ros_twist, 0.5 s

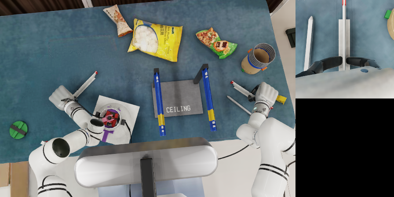R 418 -499 8, 23 26 -94, 74 -67 -1, 6, tips 3 104 111, -12 113 143, -18 69 92, -34 75 80, -50 77 69. L 500 298 9, 23 -25 -94, 74 68 1, 5, tips -3 102 110, 16 111 142, 21 69 88, 37 74 78, 53 78 69. Camera 199 -6 1119, 22 -3 -97, -11 -99 0

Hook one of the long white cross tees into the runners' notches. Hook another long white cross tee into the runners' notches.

right_twist: {linear: {x: -0.001, y: 0.000, z: 0.088}, angular: {x: 0.00, y: 0.00, z: 0.00}}
right_gripper: {position: 0.000}
right_thumb: {thumb_x: 0.000, thumb_y: 0.000, thumb_z: 0.000}
right_index: {index_x: 0.000, index_y: 0.000, index_z: 0.000}
right_middle: {middle_x: 0.000, middle_y: 0.000, middle_z: 0.000}
right_ring: {ring_x: 0.000, ring_y: 0.000, ring_z: 0.000}
right_little: {little_x: 0.000, little_y: 0.000, little_z: 0.000}
left_twist: {linear: {x: -0.003, y: -0.003, z: 0.085}, angular: {x: 0.00, y: 0.00, z: 0.00}}
left_gripper: {position: 0.000}
left_thumb: {thumb_x: 0.000, thumb_y: 0.000, thumb_z: 0.000}
left_index: {index_x: 0.000, index_y: 0.000, index_z: 0.000}
left_middle: {middle_x: 0.000, middle_y: 0.000, middle_z: 0.000}
left_ring: {ring_x: 0.000, ring_y: 0.000, ring_z: 0.000}
left_little: {little_x: 0.000, little_y: 0.000, little_z: 0.000}
